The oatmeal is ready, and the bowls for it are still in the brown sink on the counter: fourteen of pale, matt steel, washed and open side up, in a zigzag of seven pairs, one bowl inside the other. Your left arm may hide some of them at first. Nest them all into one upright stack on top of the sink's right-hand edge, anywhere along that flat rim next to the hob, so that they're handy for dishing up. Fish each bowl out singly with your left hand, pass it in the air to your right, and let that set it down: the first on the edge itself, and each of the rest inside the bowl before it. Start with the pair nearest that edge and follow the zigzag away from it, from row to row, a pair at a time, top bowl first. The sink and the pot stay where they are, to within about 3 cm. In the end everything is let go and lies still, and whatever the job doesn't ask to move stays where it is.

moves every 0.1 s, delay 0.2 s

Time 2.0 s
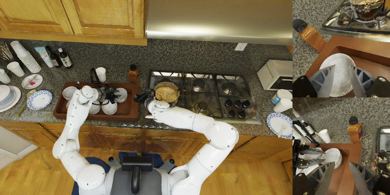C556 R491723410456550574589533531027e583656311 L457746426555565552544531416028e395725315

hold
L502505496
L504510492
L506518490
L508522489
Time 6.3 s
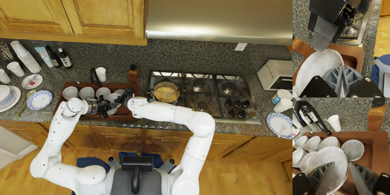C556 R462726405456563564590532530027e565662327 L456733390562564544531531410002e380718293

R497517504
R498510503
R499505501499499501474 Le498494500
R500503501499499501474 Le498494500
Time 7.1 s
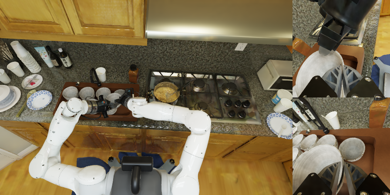C556 R461733408455564563589533530004e565668330 L456732391562564544532531410002e379717292

L500500500499500500524
L499499499499500500524
L496490498500500500517
Re503509504 L492481496
R506502502500501500497e508511503 L487471500500498500500
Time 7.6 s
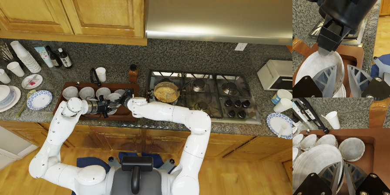C556 R461733408455564563589533530004e565668330 L456732390563565543531531410023e379716293

R513505503499502500497 L485465505500496500500
R527508507500504500497 L489476515501495500500e501487510
R538512509500506500497 L494490522501494500500e502491510
R548516511500507499497 L497510525499493500500
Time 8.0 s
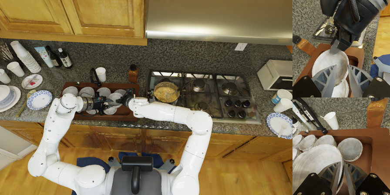C556 R466734409456563564590533528004e570670330 L452720392561564546534531411023e379713295

R551517512500507499497 L502520527499493500500
R548516511500507500497 L506531528499493500500
R544515510500507500497 L509537529499493500500
R532512507500505499497 L512545529499492500500
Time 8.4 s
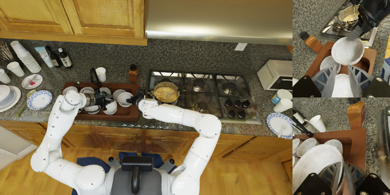C556 R485739414463563568592533520004e579673326 L452727403555565553543532416023e382715300

R522508505500503499497 L513549530499492500500
R510504502 L514551528499493500500
R504503500 L513550529499493499500
R501502499 L510538521498494499500e512514510
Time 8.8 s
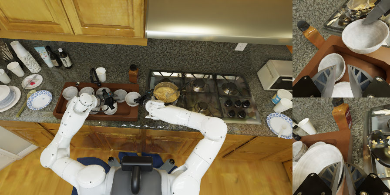C556 R494742416467563570593532515004e584674324 L457745416549564559552532421023e387723305

R501501500 L507527514498496500500e508507507
R502501501 L502512508
R501501501 L500505502
L498500501
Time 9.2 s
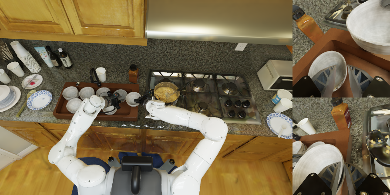C556 R494743415467563570593532515004e584675324 L461756422546565560557531424023e391728308

L498500501
L498500501
L498500501
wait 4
R500508499 L501506502
R500516498500501499497 L503512503
R500517497 L506519503
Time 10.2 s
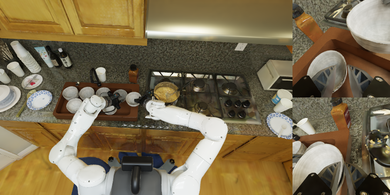C556 R495743416467563570593532515004e584675324 L460757423546565561557531424023e392729309

R499514497 L507521504
R500507499 L506518503
R499504498 L505513501
R499501499500499500523 L503507500500500500477
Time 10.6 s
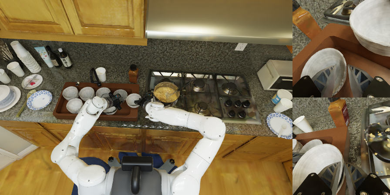C556 R495748415468564571594531514004e584677325 L462764425545565561557531424023e393731309

R499501499499499500523 L503503499500500500477
R500501499499500500516 L503501499500501500488
L503500499
L503500499
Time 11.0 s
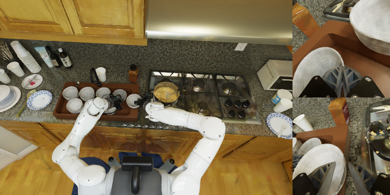C556 R495748415468564570594531515025e584677325 L462765425545565561558531425002e394732309

L503501499
L503501499
R501494496 L502491499
R503487493 L501481499
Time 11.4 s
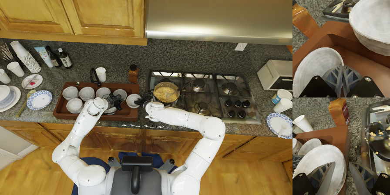C556 R495748415468564570594532514025e584676325 L462765425545565561557531424002e394731310

R500473490502498501500 L500464500
R497463488504497502500 L499453500
R480458489509494503500 L497450486502504500498
R465458490513491504500 L494453470502508500498
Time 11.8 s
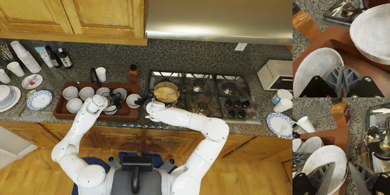C556 R495739411466562571593532517025e585674323 L463754424546566560557530424002e392727310

R453466487510492504500 L490459457501511500498e473471473
R449473486505495502500 L489463449501513500498e472470466
R449479487502497500500 L487469450502513501498
R452481490 L489470452502513501498
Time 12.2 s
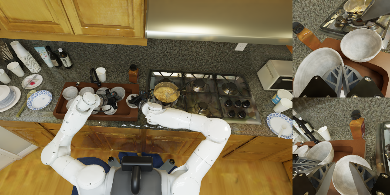C556 R478726407457551574590532530025e582670323 L460738407555565552544529415002e384718303

R464486493 L491478465501509501498
R475489494 L494484477501506500498
R489494499 L497492489
R496496500 L498497498
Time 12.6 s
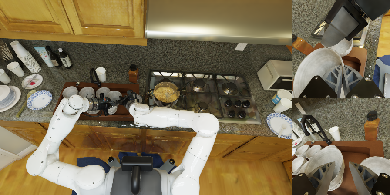C556 R463721404457551574590532531025e571666327 L457729391562565544531530410002e378711294

R500498501
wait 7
R497502504501501499500
R493505508502501497500
R493514508501500496500
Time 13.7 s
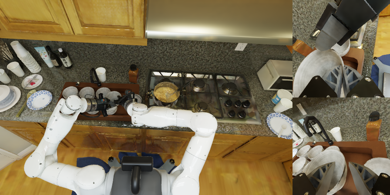C556 R462720404457550575590532530025e568666328 L456728391562565544531531410002e378710292

R496520508
R498517506
R499512504
R499506502501499500474
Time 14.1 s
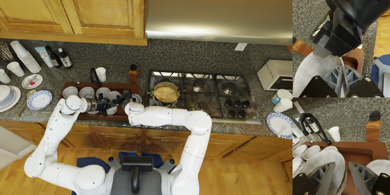C556 R460725407459551576591528530025e565667330 L456728391562565544531531410002e378710292

R500504500500499500474
R500503499500500499488
R500503499
R500503499
